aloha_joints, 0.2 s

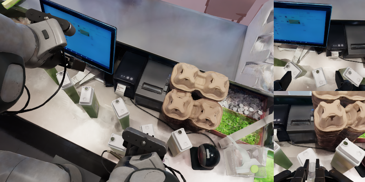R joints 101 -22 -28 -155 -70 123 121, 259 50 243, 70 -1 -72, 0 -100 1, 17. L joints 9 -63 3 -163 -1 127 10, 349 369 395, 46 2 -89, 2 -100 -1, 89. Camera 105 27 906, 41 18 -89, 41 -91 0
[0.153, -1.097, 0.059, -2.841, -0.018, 2.222, 0.172, 1.00, 1.758, -0.381, -0.492, -2.708, -1.226, 2.153, 2.107, 0.19]

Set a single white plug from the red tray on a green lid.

[0.153, -1.097, 0.059, -2.841, -0.018, 2.222, 0.172, 1.00, 1.770, -0.348, -0.505, -2.689, -1.226, 2.178, 2.128, 0.00]
